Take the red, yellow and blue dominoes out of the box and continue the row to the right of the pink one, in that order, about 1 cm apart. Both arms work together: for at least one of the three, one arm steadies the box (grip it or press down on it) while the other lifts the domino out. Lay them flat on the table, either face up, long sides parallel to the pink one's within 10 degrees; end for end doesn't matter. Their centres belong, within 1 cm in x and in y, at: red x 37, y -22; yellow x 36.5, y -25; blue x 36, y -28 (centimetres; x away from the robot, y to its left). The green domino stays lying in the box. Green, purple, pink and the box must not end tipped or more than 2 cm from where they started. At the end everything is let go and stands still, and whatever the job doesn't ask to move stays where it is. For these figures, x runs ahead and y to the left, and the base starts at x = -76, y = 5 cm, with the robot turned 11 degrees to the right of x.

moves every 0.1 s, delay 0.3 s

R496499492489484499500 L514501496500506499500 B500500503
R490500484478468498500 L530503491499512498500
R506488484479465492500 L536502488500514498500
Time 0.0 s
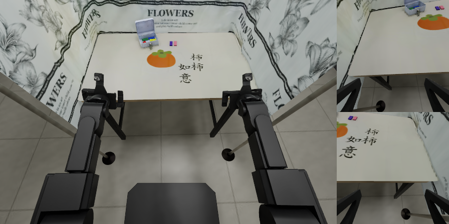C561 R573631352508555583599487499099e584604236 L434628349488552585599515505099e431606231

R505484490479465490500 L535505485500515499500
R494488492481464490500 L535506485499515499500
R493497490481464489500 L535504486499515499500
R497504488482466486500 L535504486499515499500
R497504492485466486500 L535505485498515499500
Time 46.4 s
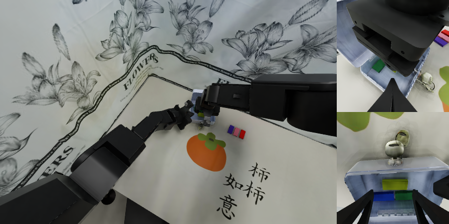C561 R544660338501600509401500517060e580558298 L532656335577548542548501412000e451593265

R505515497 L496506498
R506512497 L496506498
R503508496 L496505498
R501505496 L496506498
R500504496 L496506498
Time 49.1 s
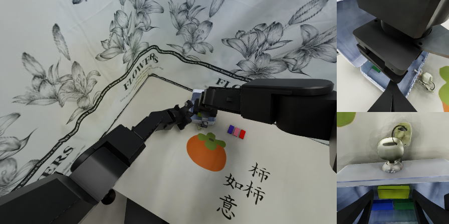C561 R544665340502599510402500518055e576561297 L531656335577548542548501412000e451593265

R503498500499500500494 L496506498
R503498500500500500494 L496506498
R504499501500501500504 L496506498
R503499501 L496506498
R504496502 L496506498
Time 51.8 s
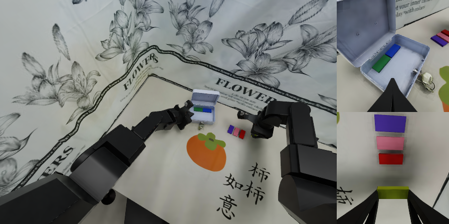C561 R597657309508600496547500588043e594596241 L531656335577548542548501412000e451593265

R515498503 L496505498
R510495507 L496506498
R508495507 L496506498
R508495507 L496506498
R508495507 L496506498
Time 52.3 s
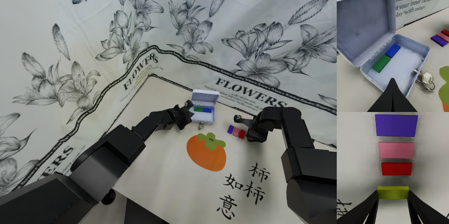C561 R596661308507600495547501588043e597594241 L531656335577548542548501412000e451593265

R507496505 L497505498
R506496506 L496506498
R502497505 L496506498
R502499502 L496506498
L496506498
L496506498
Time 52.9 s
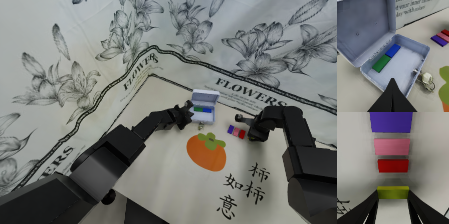C561 R598660309508600495548500588043e598594242 L531656335577548542548501412000e451593265

L496506498
L496506498
R500507500 L496506498
R499514499 L496506498
R499516497 L496506498
R498515497 L497506498
R499508498 L496506498
R499502499 L497506498
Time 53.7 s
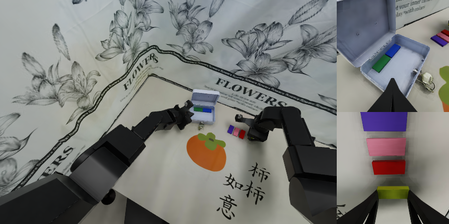C561 R599664309508600495549500587043e599593242 L531656335577548542548501412000e451593265

L496506498
L496505498
R498500501 L496505499
R498500500 L496506498
L496506498
L496506498
L496506498
L496505498
L496506498
L496506498
L497505498
R499501500500501501514 L496506498
R499501500500501501510 L496506498
R499498500500500500507 L497505498
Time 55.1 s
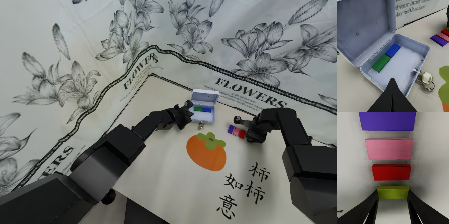C561 R599666309509599495549500587043e599592243 L531656335577548542548501412000e451593265

R500496500 L496506498
R499494501 L496506498
R499492502 L496506498
R498488503 L496505498
R497485503 L496505498
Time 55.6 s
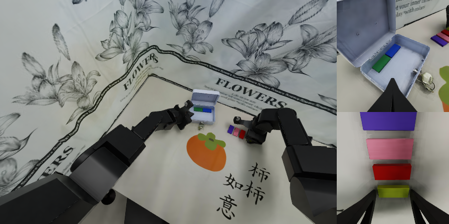C561 R599665309509599494548501588053e599593243 L531656335577548542548501412000e451593265

R497489504e502500497 L496506498
R496497502e503499498 L496506498
R498503497 L497506498
R503502496 L496506498
R503502497 L497505498
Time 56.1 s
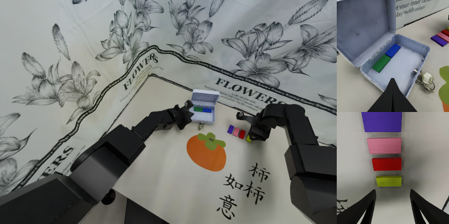C561 R597659311507600496549500587053e599593243 L531656335577548542548501412000e451593265

R502502497 L496506498
R502501498 L496506498
R501500498 L497505498
R501500500 L497506498
L497505499
L497506498
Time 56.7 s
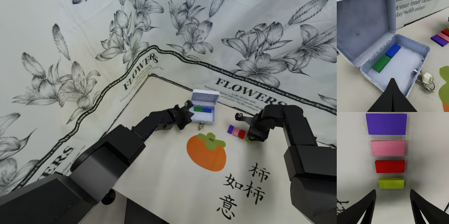C561 R598660310508600495549500587053e599593242 L531656335577548542548501412000e451593265

L497506498
L497506498
L497505498
R499488501500500500471 L497506498
R499477501500498500471 L496506498
R484476512502487501483 L497506498
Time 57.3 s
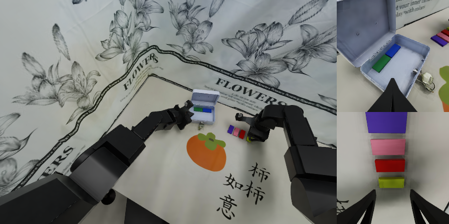C561 R598660310508600495549500587053e599593242 L531656335577548542548501412000e451593265

R473482517501476498500 L496506498
R462488522499465495500e516480533 L497506498
R458487532501459494500e523469546 L497506498
R466487530502455490500 L497505498
R469488527503456490500 L497505499
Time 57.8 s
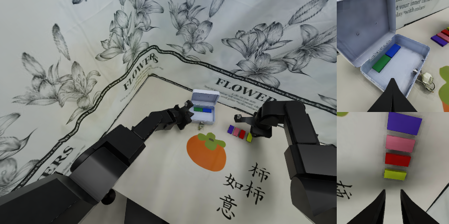C561 R590653311513599495521502598023e601589248 L531656335577548542548501412000e451593265

R460491524503455492500 L497505498
R459492525504455491500 L497506498
R462492526506455491500e491452558 L497506498
R461494524506455493500e484454554 L497506498
R465494523507455493500 L497505498
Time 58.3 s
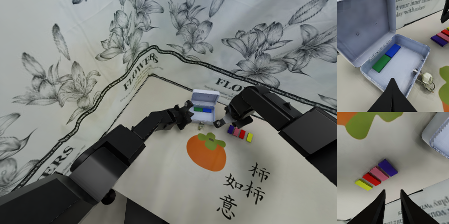C561 R572650325524596515447500585023e605572272 L531656335577548542548501412000e451593265

R463497520507457494500 L497505498
R464502517505464496500 L497506498
R466507516504471498500 L497506498
R476512517503484499500 L497506498
R492518517501495498500 L497506498
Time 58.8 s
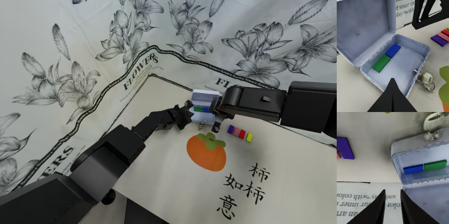C561 R557649336512591540404500528023e598555291 L531656335577548542548501412000e451593265

R500518517 L497505498
R500516514 L497506498
R496510508 L497505498
R495507501 L497506498
R493504499 L497505498
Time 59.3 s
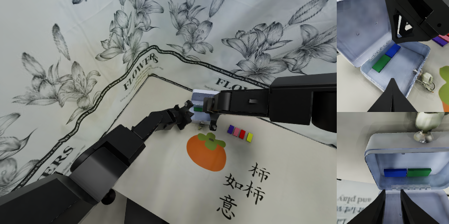C561 R552654344506589545401500513023e591554296 L531656335577548542548501412000e451593265

R492502500 L497506498
R492502500 L497505498
R492501500 L497505498
R493501499 L497506498
R496501499 L497506498
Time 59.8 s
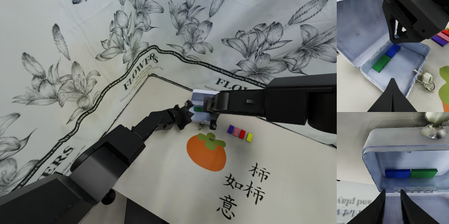C561 R553656345507589545401500514023e589555296 L531656335577548542548501412000e451593265

L497505498
L497506498
L497506498
L497506498
L497505498
L497505498
R500507499500499500500 L497506498
R500513498500498500500 L497506498
R502517499 L497505498
R503517503 L497505498
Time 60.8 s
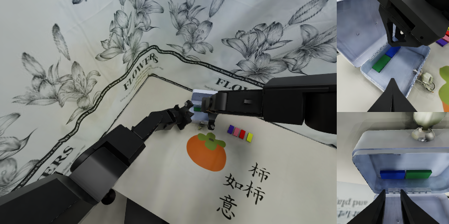C561 R551656345505589545401500513023e588556297 L531656335577548542548501412000e451593265

R503512506 L497505498
R504510504 L497506498
R504507500 L497505498
R503504499 L497506498
R503504495495500500500 L497505498
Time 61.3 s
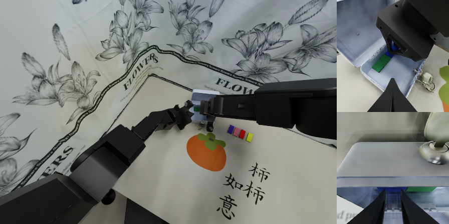C561 R550663345505589545401500511023e584559296 L531656335577548542548501412000e451593265

R503504490491500501500 L497505498
R502504484486500501500 L497506498
R501505480482500502500 L497505498
R502505479482499502500 L497506498
R502505480482499501500 L497506498
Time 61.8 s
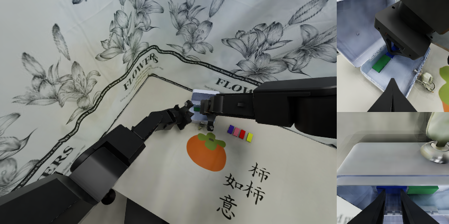C561 R550663344503594535401500511023e583558297 L531656335577548542548501412000e451593265

R502505486489500500500 L497505498
R501505493496501500500 L497505498
R501504494 L497505498
R501504494 L497506498
R501504494 L497506498
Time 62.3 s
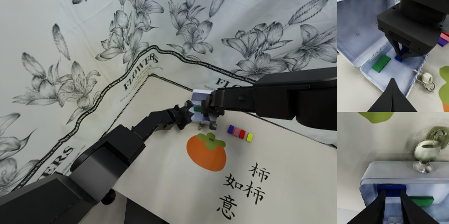C561 R551664338501599515400500509023e581555299 L531656335577548542548501412000e451593265

R501504494 L497505499
R501504494 L497505498
R501504494 L497506498
R501504494 L497506498
R501504494 L497505498
R501504494 L497505498
R501504494 L497506498
R501504494 L497506498
R496503495 L497505498
R491502496 L497505498
R486502495498499500500 L497506498
R482502495 L497505498
R480503494 L497506498
R480503494498499502500 L497505498
R485503494 L497505498
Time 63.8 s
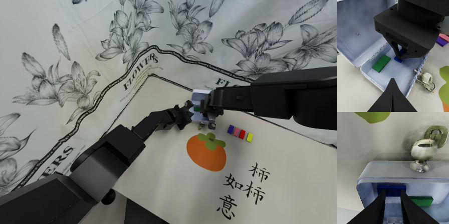C561 R549664339503599514401501510023e579555300 L531656335577548542548501412000e451593265

R491503494 L497506498
R497501495 L497505498
R499498496 L497505499
R500493497 L497505498
R502487498 L497506498
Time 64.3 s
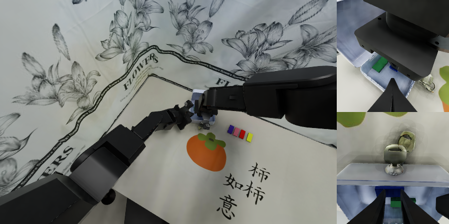C561 R543664338501599513400500508023e576555300 L531656335577548542548501412000e451593265

R500489499 L497505498
R503492502 L497505498
R508494505 L497505498
R508495504 L497505498
R507495504 L497506498
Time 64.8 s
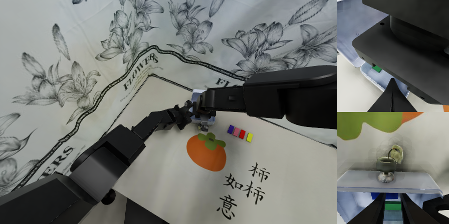C561 R540663335500599511400500507023e576555300 L531656335577548542548501412000e451593265

R505496503 L497505498
R501498501 L497505498
R499499499 L497506498
L497506498
L497505498
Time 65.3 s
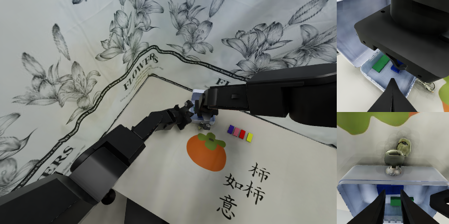C561 R543661336501599511400500508023e578554301 L531656335577548542548501412000e451593265

L497506498
L497506498
L497505498
L497506498
L497505498
R501501501499499500535 L497506498
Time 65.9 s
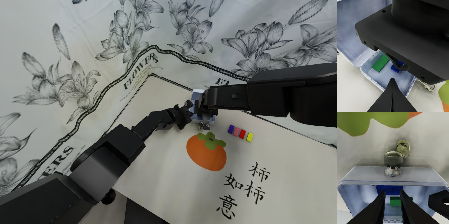C561 R542661336500599511400500508023e578554301 L531656335577548542548501412000e451593265

R502502502498499500535 L497506498
R504502504499499499522 L497505498
R505502505 L497505498
R503506504 L497505498
R502510503 L497506498
R503509501 L497506498
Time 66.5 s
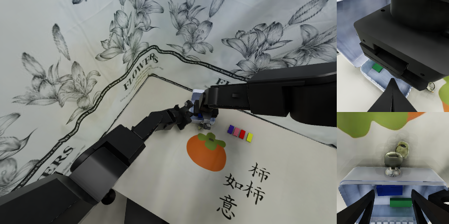C561 R543661336499600508400499508057e578553301 L531656335577548542548501412000e451593265

R501506500 L497505498
R497505498 L497506498
R497505498 L497505498
R497505498 L497505498
R497505498 L497506498
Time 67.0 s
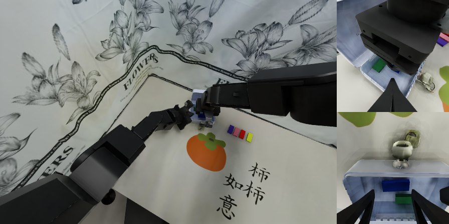C561 R545662338500600510400499509057e578553301 L531656335577548542548501412000e451593265

R496504497 L497505498
R496503497 L497505498
R498502498 L497505499
L497505498
L497505498
L497506498
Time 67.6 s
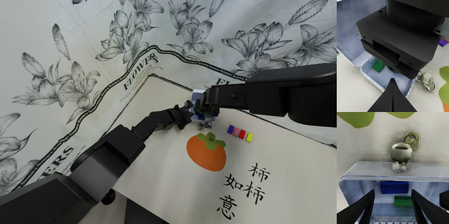C561 R545663338501600510400500508057e577554301 L531656335577548542548501412000e451593265

L497506498
R499504500499498500500 L497505498
R499508500 L497505498
R500509499 L497505498
R502508497 L497505498
R502504499 L497505499
R502502500 L497506498
R502502499 L497506498
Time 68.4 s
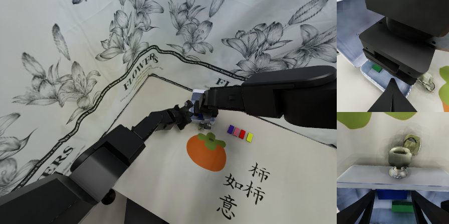C561 R544665337501600509400500506057e575556300 L531656335577548542548501412000e451593265

R502502499 L497505498
R502502499 L497505498
R502502499 L497505498
R502502499 L497505498
R502502499 L497505498
R502502499 L497505498
R502502499 L497506498
R502502499 L497505498
R502502499 L497505498
R502502499 L497505498
R502502499500500500480 L497505498
R502502499500500500480 L497505498
R502503498500500500488 L497506498
R502503498500500500494 L497505498
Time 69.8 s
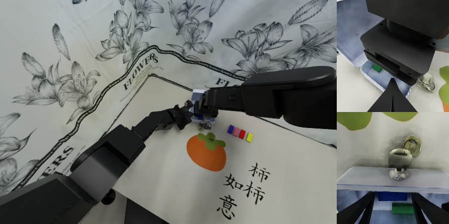C561 R544665337500600509400500506053e575556300 L531656335577548542548501412000e451593265

R502502498500500500494 L497505498
R502502498500500500494 L497505498
R502502498500500500504 L497506498
R502502498 L497505498
R502500499 L497505498
R502497500 L497505498
R501490500 L497505498
R501482501 L497506498
R499471497500501501500 L497505498
R506462499501503501500 L497505498
R522465495501518502500 L497505498
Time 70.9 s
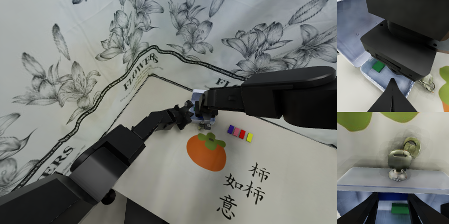C561 R542665335501600507400500504043e577555300 L531656335577548542548501412000e451593265

R532474487501533503500 L497505498
R542482481501541503500 L498502501
R546490473499545503500 L500500503
R546492473499546504500 L501497505
R546490480502546504500 L503493508
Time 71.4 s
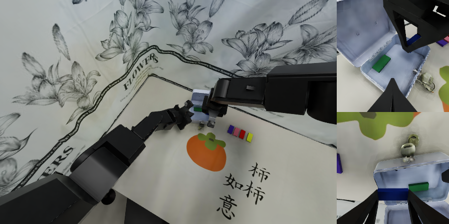C561 R556652331507599509410502544043e593553294 L531656335577548542548501412000e451593265

R549491483502547503500 L504490510
R551494481502548502500 L506488512
R553498483502548501500 L508485513
R557501481501548501500 L509482514
R561502482501547500500 L507474513502500498500e496496506
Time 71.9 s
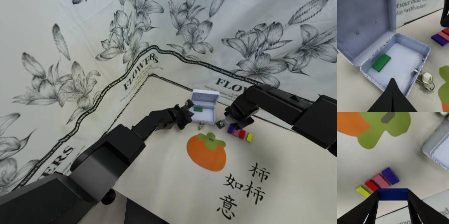C561 R577651317510599502470501595043e613567269 L531656335576551541548500412000e450593265

R559503482501545499500 L506467512503500497500e491498502
R542509488501530499500 L496464507506501497500
R526515495501516499500 L496461500505501495500
R513515502501507499500 L493463493504501495500
R508513505501503500500 L488461495505500494500
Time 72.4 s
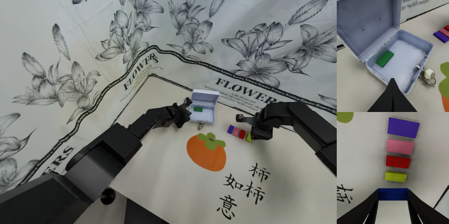C561 R598655307508600495539501592043e620575248 L527655335573555540549499413000e447593264

R501506507 L486459498506500494500
R498501506 L487459498505500495500
R498495510 L498466503505500495500
R499495510 L509471508506501494500
R499495510 L516476511505501495500
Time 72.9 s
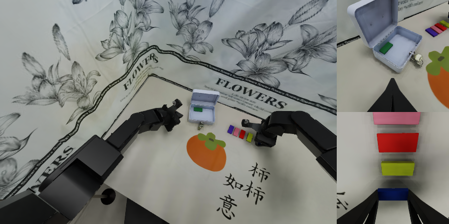C561 R605663304509599493548502588043e620576245 L514648327573556540549498413000e434596254

R499495510 L515478511504501495500
R499496508 L515477510504501495500
R499498504 L515478511504500496500
L511482509504500496500
L510487506502500497500
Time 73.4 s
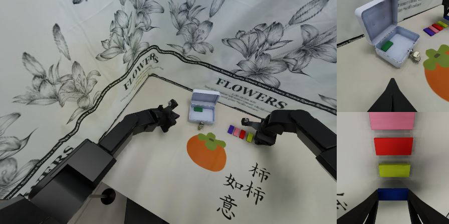C561 R605662305509599494548501588043e620576246 L513646326574554540548499412000e431596251

L508491505
L505493505
L502495504
L500498501
L500500500
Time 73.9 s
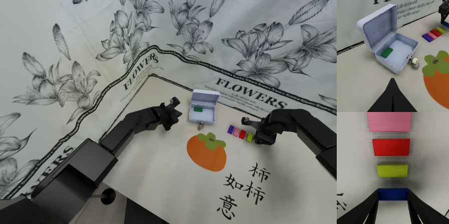C561 R605661306509599494548501588043e620576246 L516642328575551541548500412000e432596251

hold
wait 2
R499505501
R498510501500501500500
R498513499
R500515497
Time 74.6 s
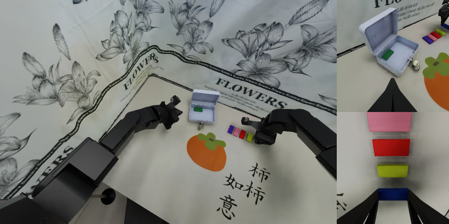C561 R604662306508600495548500588043e620576246 L516641328576551541548500412000e432596252

R503510496
R504504497
R503501498
R503501499
R503501499
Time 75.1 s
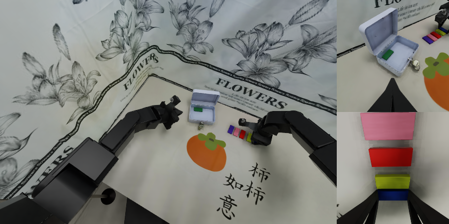C561 R603666306508600495549500587043e618577248 L516641328576551541548500412000e432596252

R503501499
R502501498
R502501498
R502500499
R502500499
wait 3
R500501499500501500514
R500501499500500500510
R500499499500500500507
R501498500
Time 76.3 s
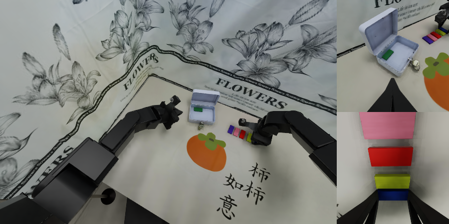C561 R603666306508600495549500587046e618577248 L516641328576551541548500412000e432596252

R499495501
R498492502
R498485503
R499478504
R503467503
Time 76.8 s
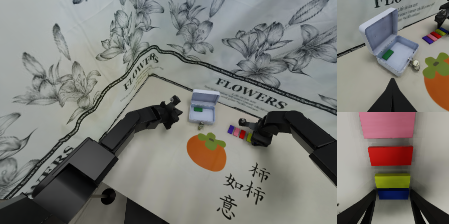C561 R603666306509599494549501587053e618577248 L516641328576551541548500412000e432596252

R505462497
R505459493
R504458491
R503473495
R503488499
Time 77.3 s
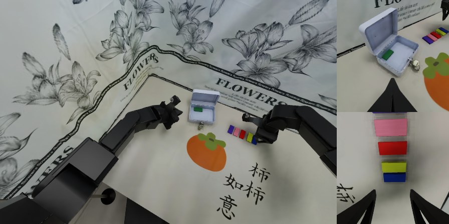C561 R603652305508599493550502586053e622575244 L516641328576551541548500412000e432596252

R500497501
R500498501
R500498500
R500498501
hold
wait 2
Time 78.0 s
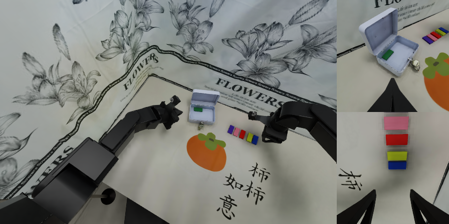C561 R603645304508600495549501587053e626572239 L516641328576551541548500412000e432596252

hold
hold
hold
hold
hold
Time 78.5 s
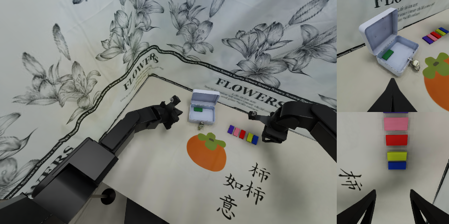C561 R603645304508600495549500587053e626572239 L516641328576551541548500412000e432596252

hold
hold
hold
hold
hold
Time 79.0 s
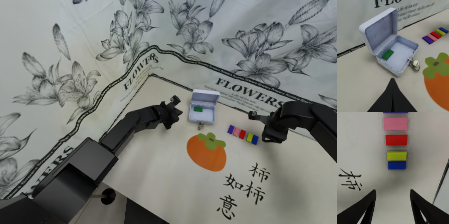C561 R603645304508600495549500587053e626572239 L516641328576551541548500412000e432596252

hold
hold
hold
hold
hold
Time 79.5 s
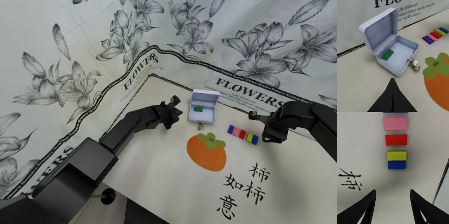C561 R603645304508600495549500587053e626572239 L516641328576551541548500412000e432596252

done
